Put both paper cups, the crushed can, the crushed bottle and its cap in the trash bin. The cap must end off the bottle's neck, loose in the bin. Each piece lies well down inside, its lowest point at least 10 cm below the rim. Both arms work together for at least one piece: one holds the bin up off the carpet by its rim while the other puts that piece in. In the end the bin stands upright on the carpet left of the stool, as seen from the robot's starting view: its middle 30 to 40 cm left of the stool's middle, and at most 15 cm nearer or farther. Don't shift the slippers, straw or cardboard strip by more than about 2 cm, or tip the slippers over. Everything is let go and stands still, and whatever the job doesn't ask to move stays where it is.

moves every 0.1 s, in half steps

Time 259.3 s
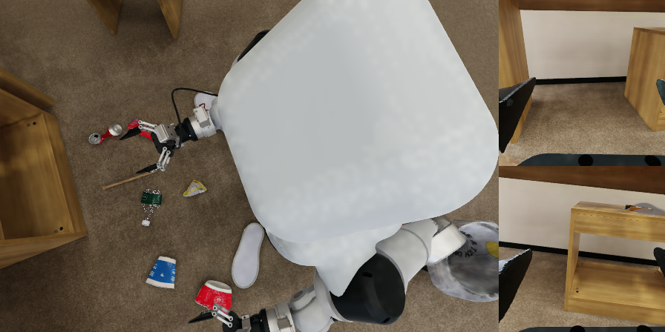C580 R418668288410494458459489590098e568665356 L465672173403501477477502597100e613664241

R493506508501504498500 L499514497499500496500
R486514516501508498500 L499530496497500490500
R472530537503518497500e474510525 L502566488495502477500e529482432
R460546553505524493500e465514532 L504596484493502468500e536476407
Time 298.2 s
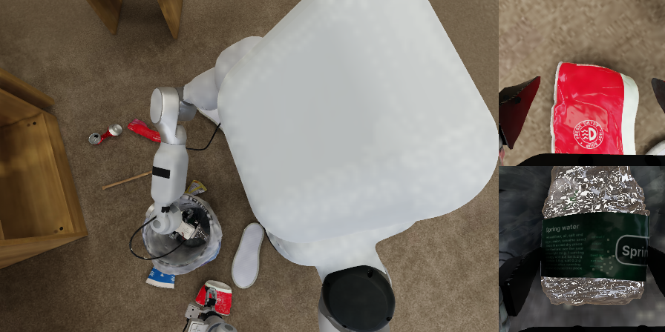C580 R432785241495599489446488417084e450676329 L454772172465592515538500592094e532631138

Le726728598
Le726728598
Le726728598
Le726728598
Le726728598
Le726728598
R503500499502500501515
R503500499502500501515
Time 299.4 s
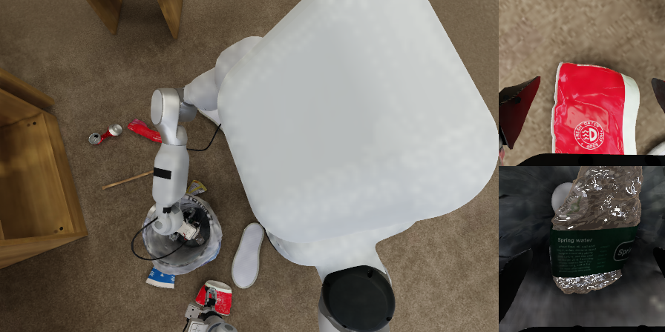C580 R434786241496599490446489416098e450676329 L454772172464592515538500592094e531631138

R494496500
R496482501 L493508502498500495500
R497468503 L489518502495500490500
R495432502498498499500 L472536507491500478500e404506525
R494404504496496499500 L464552506486500467500e362512546
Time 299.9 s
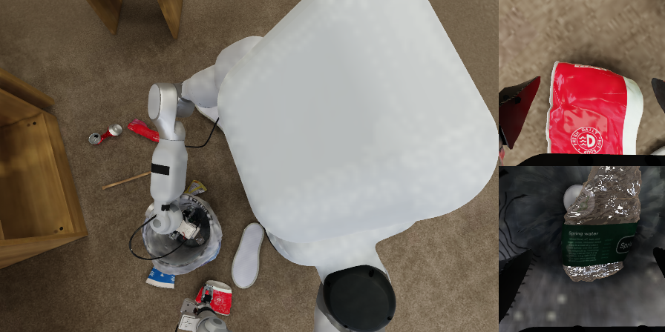C580 R435781243497600491447490416098e448674331 L452777173473596512537499593094e523633140

R484376492490492503500 L452566504484504467500
R480362484489490507500 L459580496483500464500
R474356478485486512500e476456538 L479572493488498479500e403538574
R472356473483484513500e476456536 L487554493e441520551
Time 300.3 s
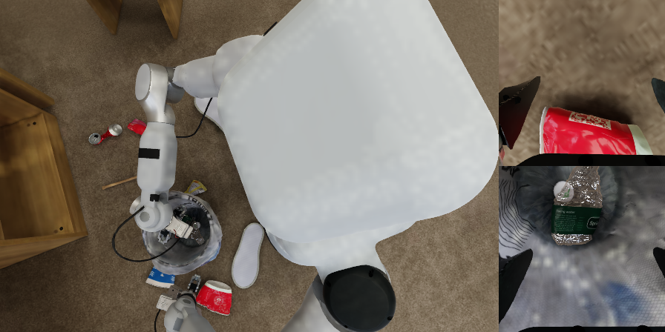C580 R432752240494598482455482413098e442665340 L443792176493600504538499593094e496641155

R468360478484484515500 L523536478
R462358480483482517500 L531522490
R453362494485480524500 L535510498
R445366506485480529500 L542504496e487476502
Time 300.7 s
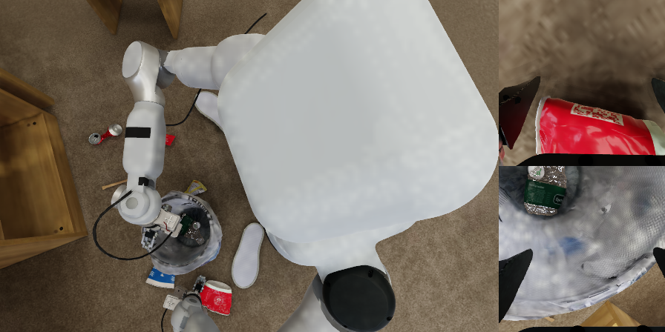C580 R425726238484594471470467410098e439655349 L448796174494600503537500593094e495642157

R426418541494482530500 L541502493e479470505
R403470574499486532500e511444581 L536500489
R405518600506490525500e523456583 L525500494
R414538605511492523500 L518500496
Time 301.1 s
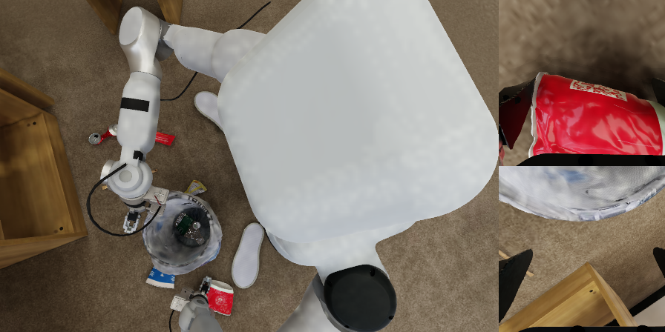C580 R407721252469589468488462408098e441645363 L453796173494600502538500593094e493638157

R421552608513496517500 L508498496e479484512
R429560608512496515500 L506498496e473482516
R430560613512496515500 L505498498
R435562615513496511500 L507500498
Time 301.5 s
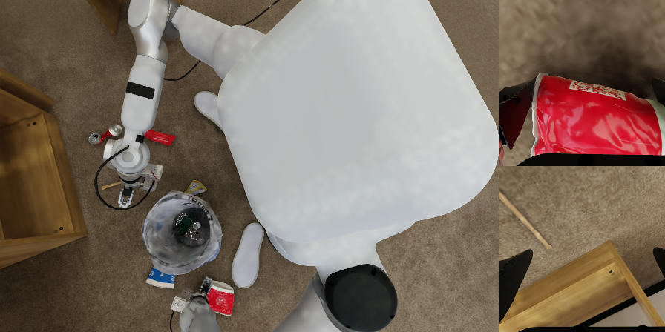C580 R393732272460587472497469405098e448642374 L453796173494600502538500593094e490636159

R437560618513494511500e536494541 L506500502
R438558620513494511500e536498536 L504500501e480490514
R442556621514496509500 L504500501e477490517
R442552621514494509500 L505500498
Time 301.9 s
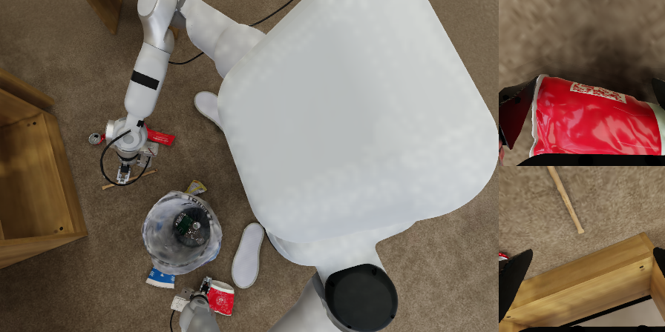C580 R383743291455586476504476403098e454640380 L453796173494600502538500593094e487635161

R445552625514494507500 L506500496
R447552630516494508500 L504500499
R448550628514492507500 Le485492512
R452550629515492505500 Le482492515
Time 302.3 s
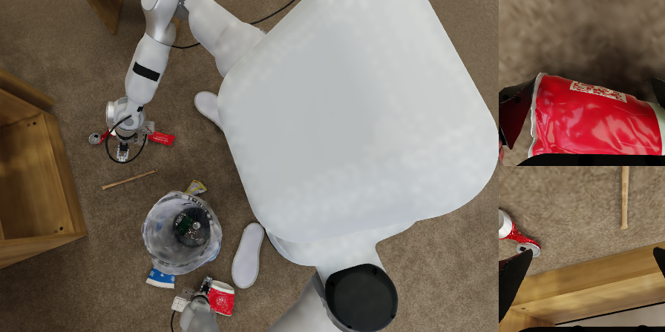C580 R371755317452585481514486402098e457638384 L453796173494600502537500593094e486635162

R448548634517492506500e513510507 L503498497
R449548630516490504500e508516501 L503498497
R447554617512492502500
R445556601512492502500
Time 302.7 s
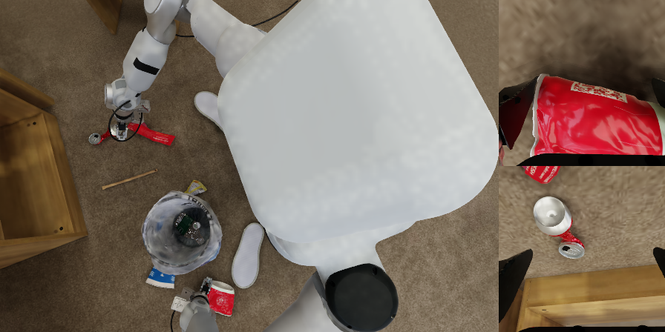C580 R362765341451586485523496403098e457641383 L453796173494600502538500593094e485634163

R460546571511494500500 Le485494514
R470532549506498500500 Le481494517
R477514522
R485506514504500501500 L505500498
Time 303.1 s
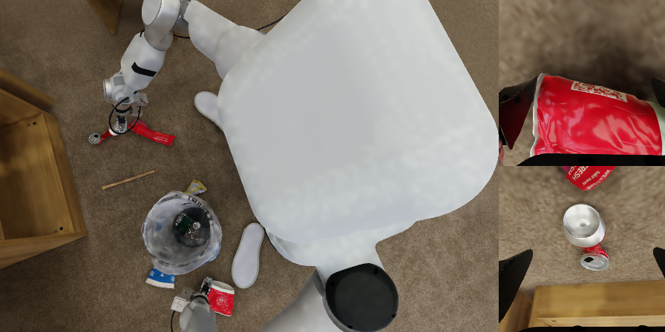C580 R357772350452587488525500403098e455645379 L454796173494600502538500593094e483633165

R490500503
R492496497
R492494499
R494494500
R494494500
R494494498
R494494498
R494494498
R494494498
R494494498
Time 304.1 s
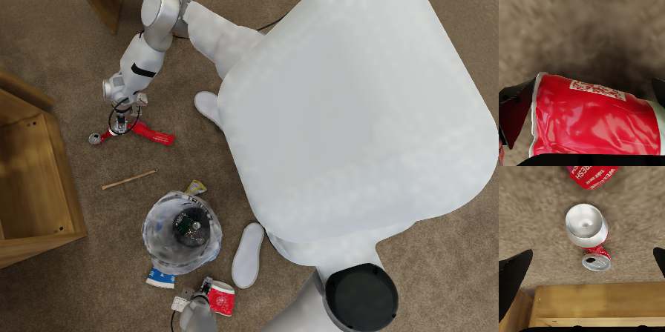C580 R357772350451587488525501403098e455645379 L454796173494600502538500593094e483633165

R496496499
R496498501
R497498501
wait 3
R494508500499500502483
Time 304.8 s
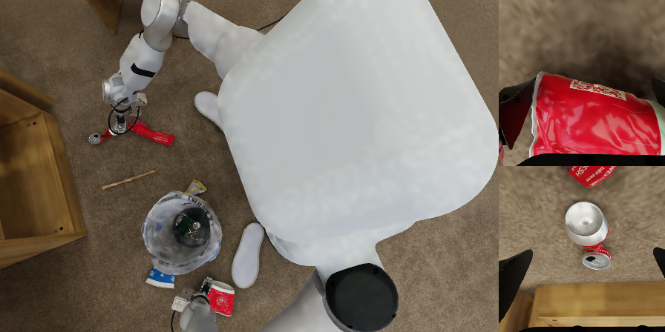C580 R356772350451586488525501403096e454646378 L454796173494600502538500593094e483633165

R489516500499500502483
R479536499499502502487 L505500498
R471554498 L511500498
R467568497 L517502495e494496506
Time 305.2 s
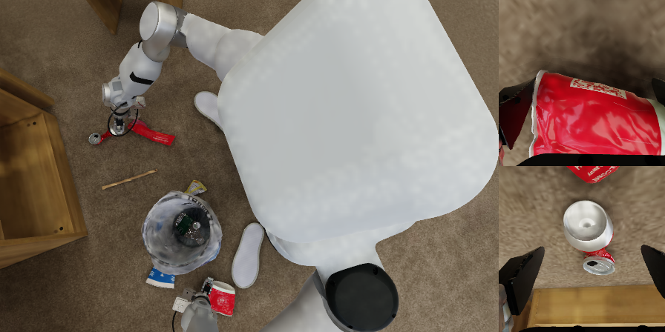C580 R351779349450586487525500403081e451652371 L455796173494600503537500593094e483633164

R462570499 L515502495e490494509
R470556502 L510500497
R478540503
R483528505 L499500504
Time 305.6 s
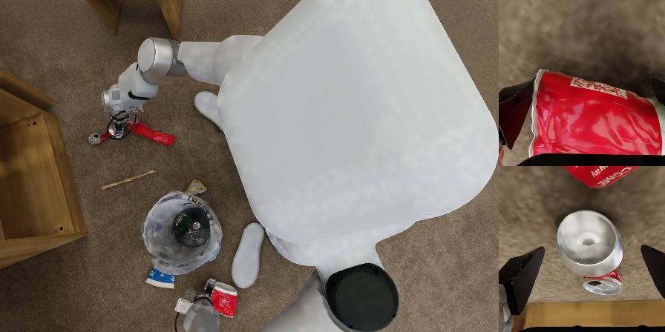C580 R345789348450586488524500403081e447662355 L457796172494600502538500593094e482632165

R488524504
R490516503
R494510504
R497504503 Le490498509
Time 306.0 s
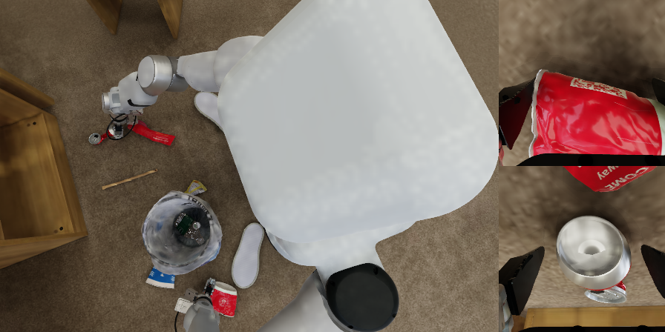C580 R344792348450586488524500403081e446666347 L457796172494600502538500593094e482632166

Le490498509
hold
hold
hold
hold
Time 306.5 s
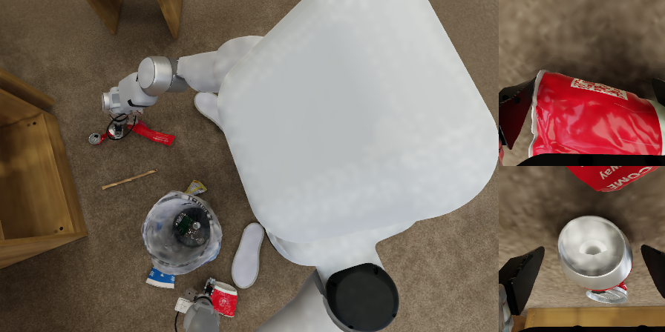C580 R344792348450586488524501403081e446666347 L457796172494600502538500593094e481632167

R500502500501500503517 L500500500500500500484
R500502500501500503517 L500500500500500500484
R504502499498500499513 L500500500500500500485
L500500500500500500486
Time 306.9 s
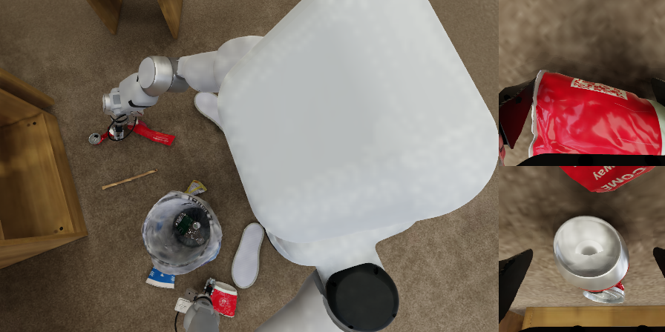C580 R344792347449585488525501403098e446666347 L457796172494600502538500593093e481632167

R500500506 L500500500500500500486
R501500504
hold
R511484500 L500484500
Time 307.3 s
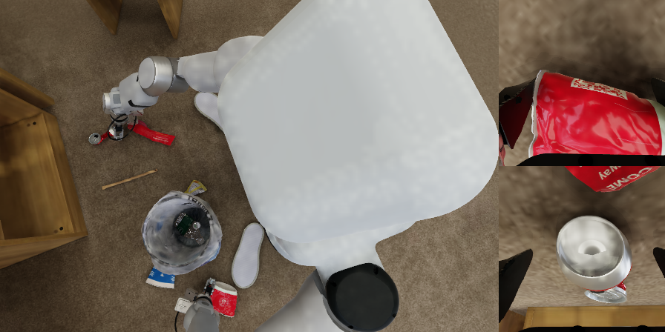C580 R344792348449585488524501403098e446666347 L457796172494600502538500593093e481632167

R521468506 L500468500
R541434510 L505438498
R557412506 L513416500
R549422500 L514430503
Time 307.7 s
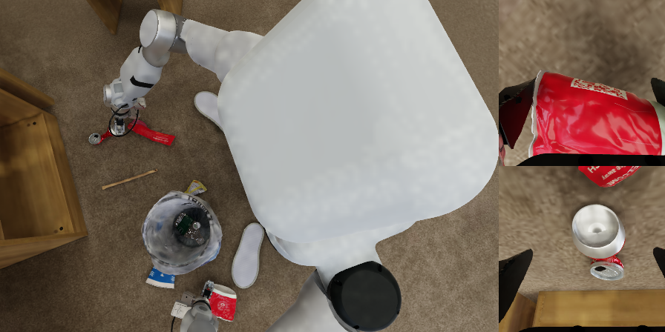C580 R351779352449585490523502403098e451653371 L457783172493600502538500593093e481620163

R534448495 L513454505
R518476492 L515480501
R506490496 L508494496
L506500496
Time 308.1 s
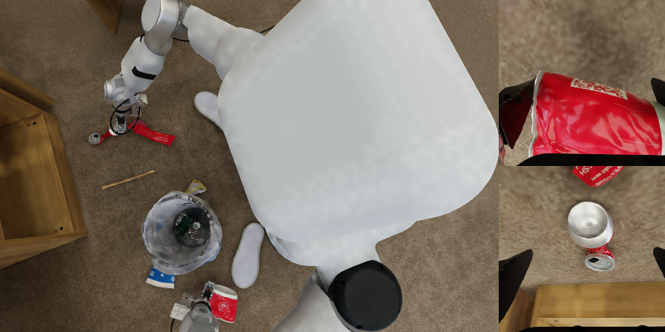C580 R355774351449585488524501403098e454647377 L458778173494600503538500593093e482615162

L504500495
L503500497
hold
hold
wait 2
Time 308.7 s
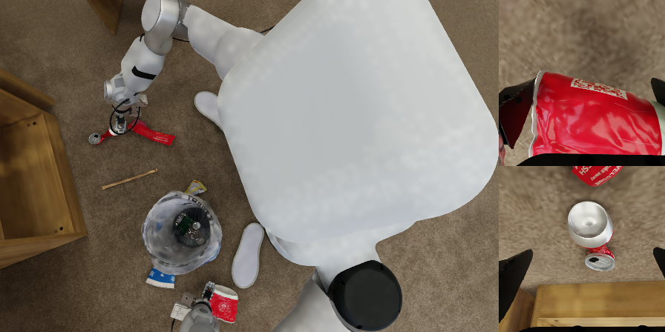C580 R355774351449585488524501403098e454648377 L458779173494600503538500593093e482614162

R496508501500500500483 L493488502
R492514499500500500483 L488476504502500501490
R482534496502500501487 L470448513506500502490
R473548492 L462428523508498501490
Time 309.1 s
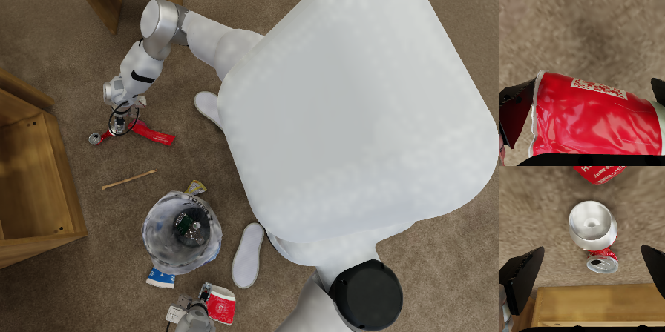C580 R352777351449585488524501403082e453650374 L456773174495600504538498593093e482610162

R470558489 L447404530509498505490
R468560495 L444390537509500505490
R475548499 L446384544511502506490
R482536502 L445386548510502508490
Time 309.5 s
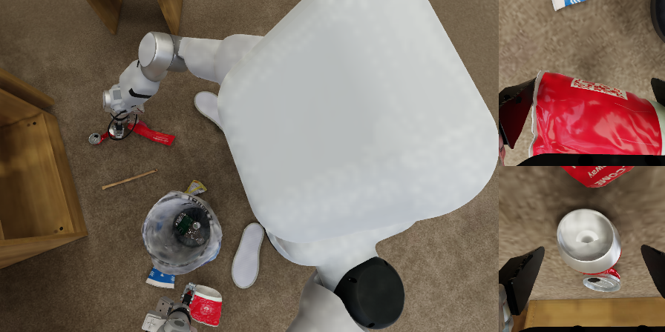C580 R346788348449585488524501403081e448661358 L444749181491599510538494592093e486592162

R485526505 L453390555510502508490
R489524502 L454390564512504508490e537434496
R493516502 L460398577512506508490e535444498
R495510502 L460404588512508508490
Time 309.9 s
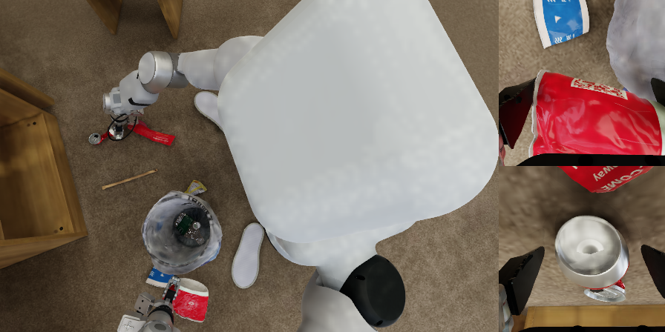C580 R344792348449585488524501403081e447665349 L435728193486597518541490591093e492578162

R497506503 L467418605514512509490
L468428614514514509490
L477442623513514507490
L479450630512516508490
